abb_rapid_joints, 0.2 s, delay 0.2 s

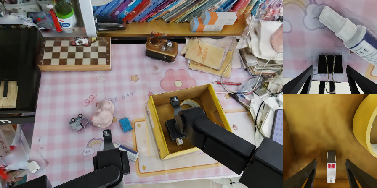R joints -61 29 89 -69 -83 -30 65, 502 -195 29, 0 0 -100, 20 -98 0, 54. L joints 48 -13 -81 85 72 77 -67, 398 40 21, 0 0 -100, 12 -99 0, 60. Camera 319 10 772, 42 -10 -90, -7 -99 8
T_ROB_R: MoveAbsJ [-60.9,29.1,89.3,-69.4,-83.1,-30.0,65.1], vmax, fine, tool0;
T_ROB_R: g_MoveTo 54.0;
T_ROB_L: MoveAbsJ [48.2,-12.7,-81.3,85.4,72.0,77.2,-67.2], vmax, fine, tool0;
T_ROB_L: g_MoveTo 59.5;

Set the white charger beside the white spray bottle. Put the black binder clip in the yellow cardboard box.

T_ROB_R: MoveAbsJ [-67.1,32.5,88.6,-79.3,-83.3,-35.7,72.2], vmax, fine, tool0;
T_ROB_R: g_MoveTo 64.9;
T_ROB_L: MoveAbsJ [53.9,-15.6,-82.6,92.9,72.8,83.9,-72.3], vmax, fine, tool0;
T_ROB_L: g_MoveTo 60.6;
